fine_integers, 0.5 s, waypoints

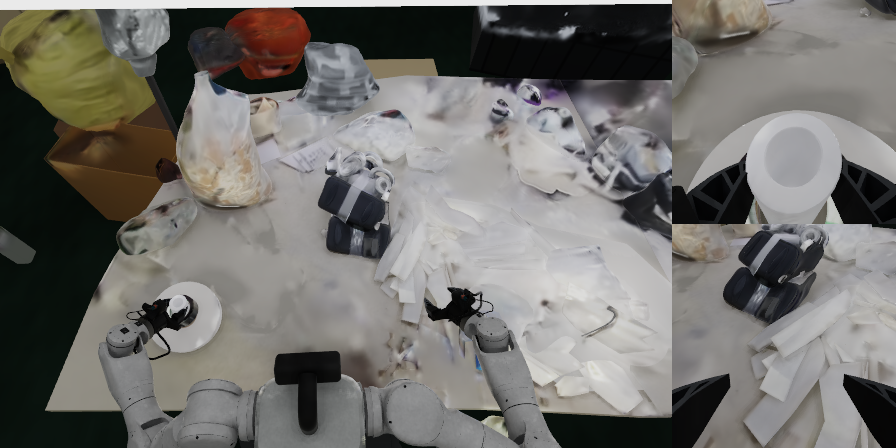R 359 -409 233, 75 32 -58, 38 -92 -2, 89. L 398 482 130, 70 -32 -64, -51 -85 -12, 52. Camera -84 -40 1416, 53 -3 -85, -4 -100 1
35876,-40878,23269,-25838,-4979,-13237,8912,39779,48150,12985,26236,-7971,12702,5196

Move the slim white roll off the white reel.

35876,-40878,23269,-25838,-4979,-13237,8907,39779,48150,19985,26191,-7922,12740,1179
